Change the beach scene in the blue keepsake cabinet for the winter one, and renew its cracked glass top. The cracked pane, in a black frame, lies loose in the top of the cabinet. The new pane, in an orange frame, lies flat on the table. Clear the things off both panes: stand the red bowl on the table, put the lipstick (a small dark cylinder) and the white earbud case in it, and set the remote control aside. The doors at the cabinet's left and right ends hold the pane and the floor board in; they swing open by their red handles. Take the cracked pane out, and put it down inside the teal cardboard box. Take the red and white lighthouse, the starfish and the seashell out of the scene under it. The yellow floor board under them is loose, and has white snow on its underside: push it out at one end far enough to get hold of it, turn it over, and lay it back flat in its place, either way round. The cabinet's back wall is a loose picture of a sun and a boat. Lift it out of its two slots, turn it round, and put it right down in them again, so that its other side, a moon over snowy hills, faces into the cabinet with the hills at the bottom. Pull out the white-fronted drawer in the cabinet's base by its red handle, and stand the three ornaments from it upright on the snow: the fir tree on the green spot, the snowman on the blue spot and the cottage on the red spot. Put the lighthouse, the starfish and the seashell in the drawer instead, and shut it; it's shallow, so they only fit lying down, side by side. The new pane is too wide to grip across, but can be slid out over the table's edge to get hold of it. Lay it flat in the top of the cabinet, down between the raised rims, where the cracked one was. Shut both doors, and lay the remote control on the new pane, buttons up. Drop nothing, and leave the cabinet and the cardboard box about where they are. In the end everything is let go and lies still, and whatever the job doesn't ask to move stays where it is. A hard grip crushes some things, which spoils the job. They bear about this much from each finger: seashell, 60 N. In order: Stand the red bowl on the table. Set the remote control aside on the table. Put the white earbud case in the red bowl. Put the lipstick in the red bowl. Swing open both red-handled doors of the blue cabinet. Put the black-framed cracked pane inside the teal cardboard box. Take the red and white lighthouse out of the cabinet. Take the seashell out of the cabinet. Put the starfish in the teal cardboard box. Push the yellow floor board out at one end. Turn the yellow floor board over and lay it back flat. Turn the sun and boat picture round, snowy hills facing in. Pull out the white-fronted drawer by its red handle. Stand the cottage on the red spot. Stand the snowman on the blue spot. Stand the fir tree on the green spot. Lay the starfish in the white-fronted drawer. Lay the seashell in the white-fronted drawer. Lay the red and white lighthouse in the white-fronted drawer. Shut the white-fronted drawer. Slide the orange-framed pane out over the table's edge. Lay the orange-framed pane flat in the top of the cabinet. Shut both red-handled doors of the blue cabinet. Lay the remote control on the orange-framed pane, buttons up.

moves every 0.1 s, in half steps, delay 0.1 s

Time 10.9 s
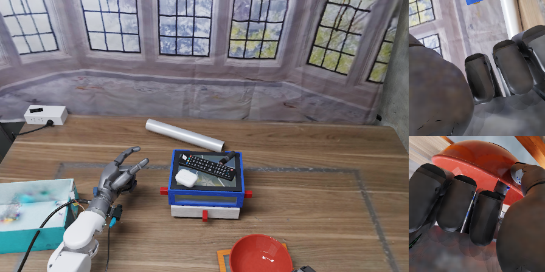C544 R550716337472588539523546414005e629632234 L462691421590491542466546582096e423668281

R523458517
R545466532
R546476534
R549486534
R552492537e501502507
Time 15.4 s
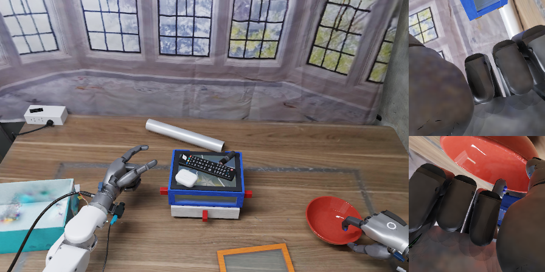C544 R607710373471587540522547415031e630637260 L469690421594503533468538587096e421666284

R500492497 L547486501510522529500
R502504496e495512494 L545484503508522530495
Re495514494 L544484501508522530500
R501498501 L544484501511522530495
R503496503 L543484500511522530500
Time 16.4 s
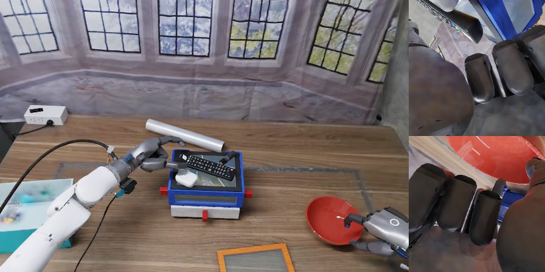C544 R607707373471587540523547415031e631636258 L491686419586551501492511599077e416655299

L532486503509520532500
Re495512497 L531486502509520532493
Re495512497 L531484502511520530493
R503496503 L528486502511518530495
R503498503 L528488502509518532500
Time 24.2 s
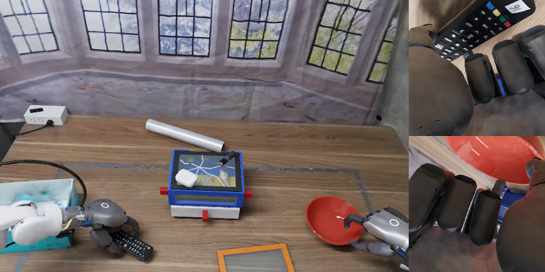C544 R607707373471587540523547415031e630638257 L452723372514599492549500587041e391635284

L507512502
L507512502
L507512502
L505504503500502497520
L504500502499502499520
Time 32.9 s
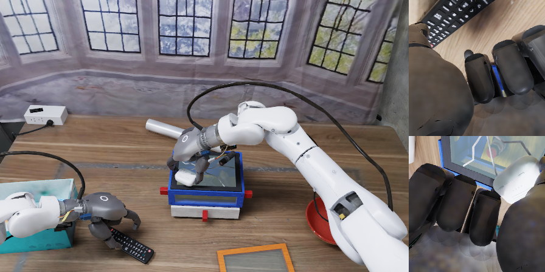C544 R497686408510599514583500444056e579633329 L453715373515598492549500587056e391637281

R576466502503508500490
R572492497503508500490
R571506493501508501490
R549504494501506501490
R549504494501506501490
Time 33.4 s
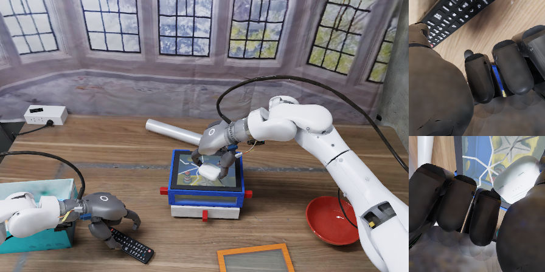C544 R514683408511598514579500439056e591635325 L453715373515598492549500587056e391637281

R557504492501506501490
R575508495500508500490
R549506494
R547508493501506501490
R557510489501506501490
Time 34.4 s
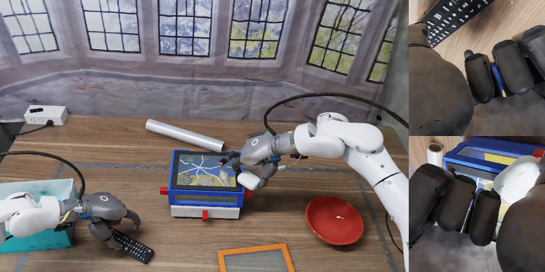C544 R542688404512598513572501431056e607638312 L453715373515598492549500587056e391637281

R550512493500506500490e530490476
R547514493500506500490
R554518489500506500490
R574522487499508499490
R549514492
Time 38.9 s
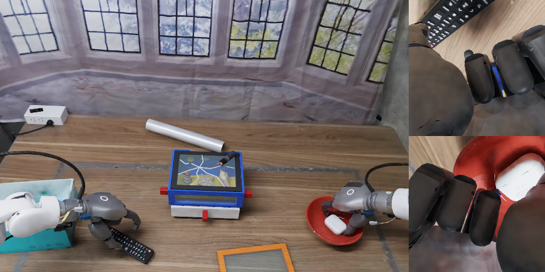C544 R609722392515599509550500414066e625636291 L453715373515598492549500587056e391637281

R478428514501498499500
R454422530500496497500
R436438536500492500500
R434452540503490500500
R436464536500492500500
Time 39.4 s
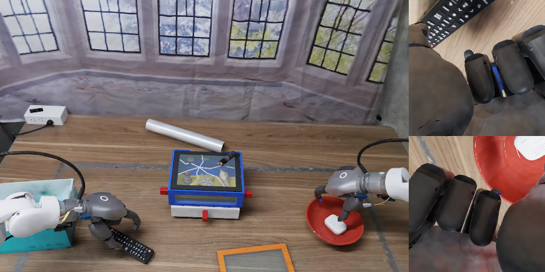C544 R600709396516598508553498415066e625633293 L453715373515598492549500587056e391637281

R453474526
R453474526501494501492
R447474525501494499492
R432468528501492501500
R452474521501494501500
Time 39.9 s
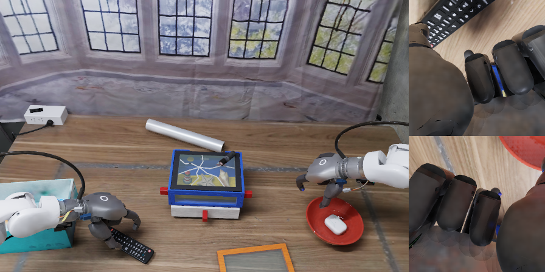C544 R586703402515598508557497418061e620634300 L453715373515598492549500587056e391637281

R453474523501494501494
R446474524501494499494
R430468527501492501500
R452476521
R455476521501496501494
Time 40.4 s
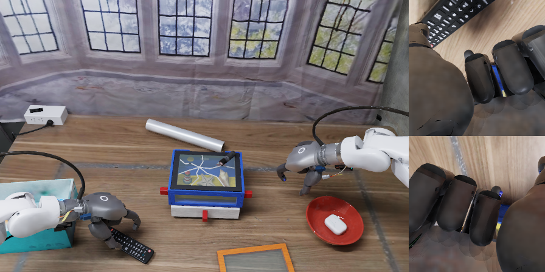C544 R572698408514599509562498421054e615635308 L453715373515598492549500587056e391637281

R446476521501494499494
R431470524503492500500
R452476518
R455478519501496501495
R445478522500496500495
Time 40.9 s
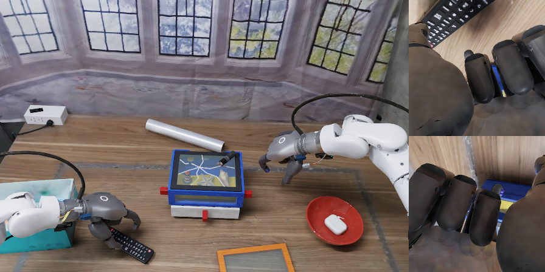C544 R559693412514598510565499424046e608634314 L453715373515598492549500587056e391637281

R431474524501494501500
R452480518
R458482519500498500500
R448480522500496500500
R431474524
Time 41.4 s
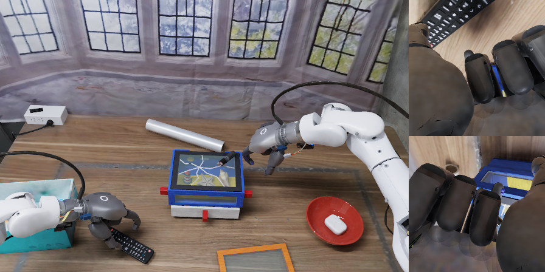C544 R544689417513599511568499427042e600632321 L453715373515598492549500587056e391637281

R454480517
R456484517501498499500
R456486520
R449482518501496501500
R464484516
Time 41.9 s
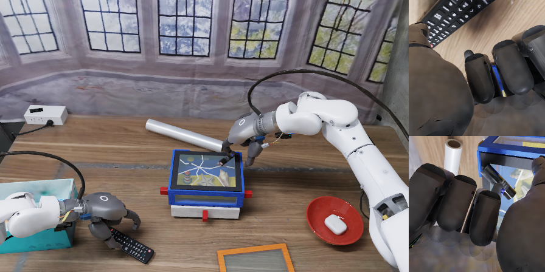C544 R532685421513598512570499428042e592630327 L453715373515598492549500587056e391637281

R474488513
R477490510
R481492509
R485492508
R485492508
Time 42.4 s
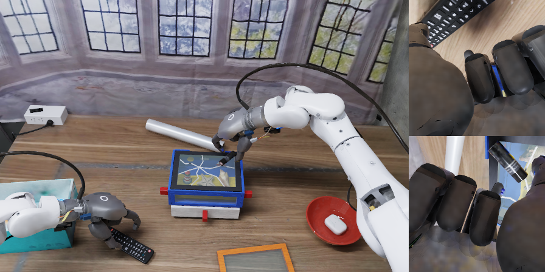C544 R526684423513598512570499429042e587627330 L453715373515598492549500587056e391637281

R487494506500498500500
R487494506
R487492506
R493494504
R497496503
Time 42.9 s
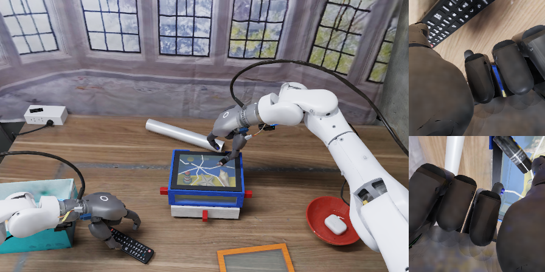C544 R522683425513598512571499430042e584626332 L453715373515598492549500587056e391637281

hold
hold
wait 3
R501510501
R501524504501498501500
R501534501
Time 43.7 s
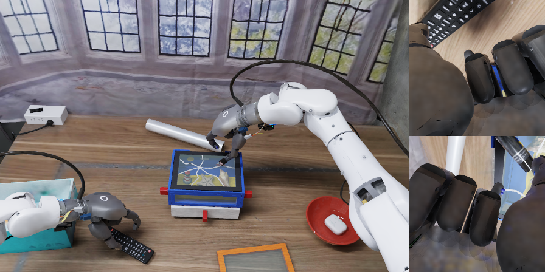C544 R522684426512598513571500430042e583625332 L453715373515598492549500587056e391637281

R501534499
R500526497
R500524497497498500500
R501516499
R503512500
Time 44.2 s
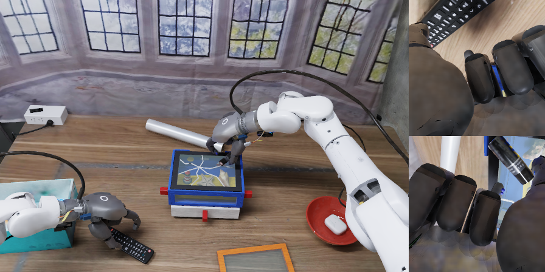C544 R522690426512599512572500431042e582626332 L453715373515598492549500587056e391637281

R501512501
R499516499
R500518497
R500512497
R500508497500500500460
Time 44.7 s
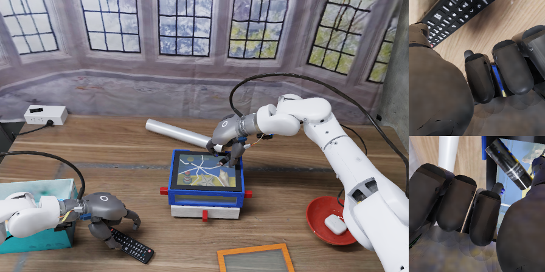C544 R522692426512599512572500431042e581626332 L453715373515598492549500587056e391637281

R501504499500500500460
R501502499500500500489
R503502500500500500489
R503502500500500500489
hold
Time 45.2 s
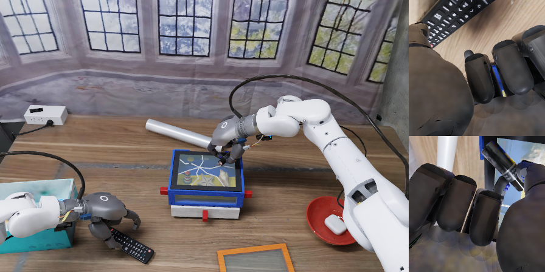C544 R522693426512599513572500431014e582626332 L453715373515598492549500587056e391637281

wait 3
R501480499
R501458499
R512444495503508500490
R523442490503518500490
R541476477503528500490
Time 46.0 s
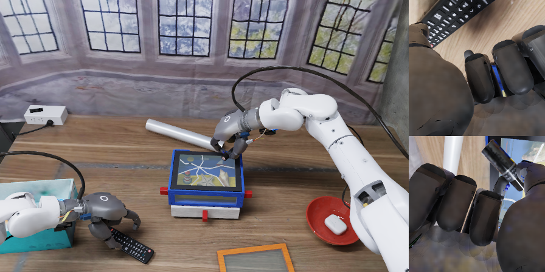C544 R525686425513598512569499428014e585628330 L453715373515598492549500587056e391637281

R549508468503532500490
R527516473501520501490
R526516472500520503490
R544514471501530501490
R535514477501522501490
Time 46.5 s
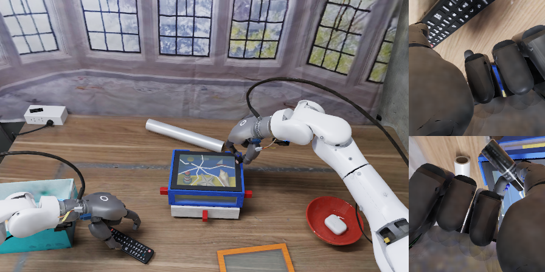C544 R536686419517598509549500413014e597640319 L453715373515598492549500587056e391637281

R530518473501520501490
R544518471500528500490
R538516477500522500490
R534518475501522501490
R546520470501530501490
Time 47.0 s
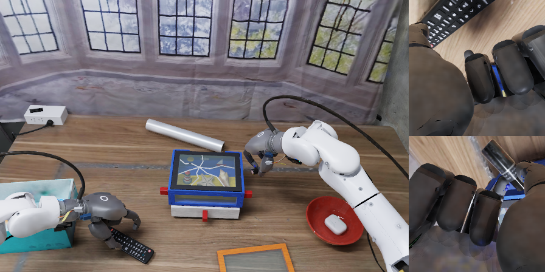C544 R547691414518598506528501404014e603649306 L453715373515598492549500587056e391637281

R537518475499522501490
R533518474499522501490e519510467
R548518473500530500490e522510462
R538518474500522500490
R533522471499520501490
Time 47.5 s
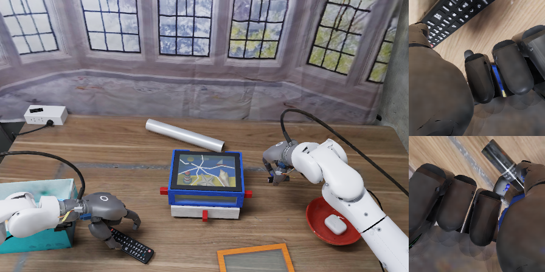C544 R559696407519598501505500400014e607653297 L453715373515598492549500587056e391637281

R549522470499530501490
R538518477499524501490
R536518474500522503490
R550520472501530501490e515504468
R540518475499524501490e515498478
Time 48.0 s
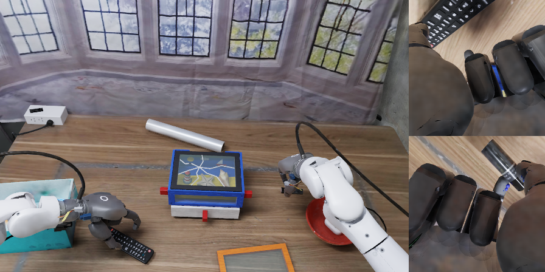C544 R569700402519598497483500401014e609656291 L453715373515598492549500587056e391637281

R537520472499522501490
R547522469501528501490
R541520474499522501490
R538518474499522501490
R553516472501530501490
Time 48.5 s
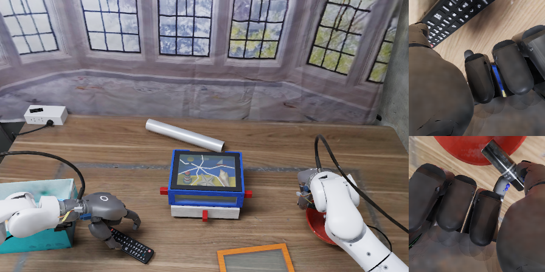C544 R581705396517598493462500407014e611657285 L453715373515598492549500587056e391637281

R538516474500524503490e511496485
R537518472500522503490e513492488
R547516472501526501490
R541516474500522500490
R519528483500512500490
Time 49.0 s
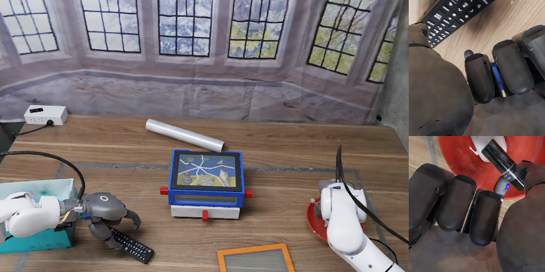C544 R593709389515598490442500418014e612657281 L453715373515598492549500587056e391637281

R509534492501506501490
R503538492499504501490e500502497
R505532493e503498503
R504522499500502500490
R503514500
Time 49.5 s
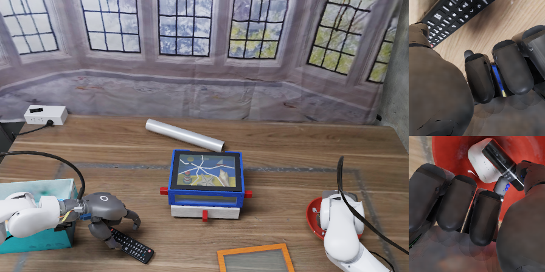C544 R595716387514598489438500421014e612658279 L453715373515598492549500587056e391637281

R499514499
R496516498
R496518498
R497518500
R497514500e502496506
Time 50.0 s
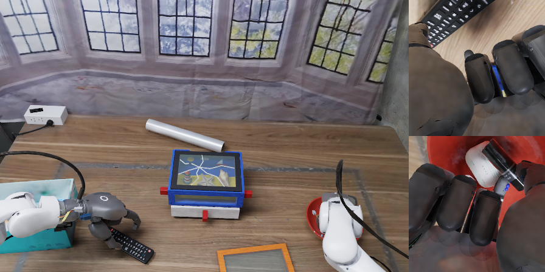C544 R596719387514598490438501422014e611659279 L453715373515598492549500587056e391637281

R496508498499502501520e504494507
R500500500500502500520
R500498503500500500514
hold
hold
